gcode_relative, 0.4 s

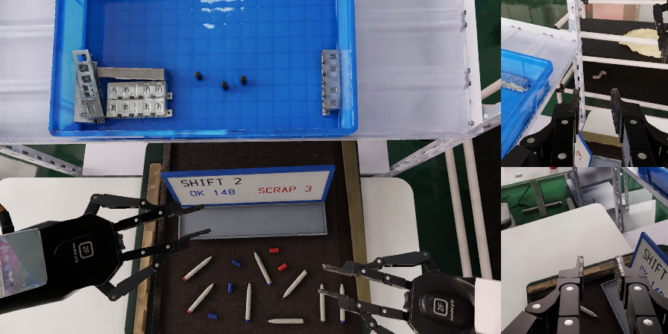R 404 -57 462, 16 94 -30, 96 -22 -18, 24. L 468 105 504, 34 -91 -23, -94 -33 -4, 24. Camera 452 25 871, 22 6 -97, 5 -100 -5

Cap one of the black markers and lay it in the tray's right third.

T1 G91 G1 X2.9 Y-3.3 Z-40.1 A-4.1 B7.1 C-1.7 S24.1
T2 G91 G1 X37.7 Y18.2 Z-15.1 A2.8 B1.7 C4.2 S23.5
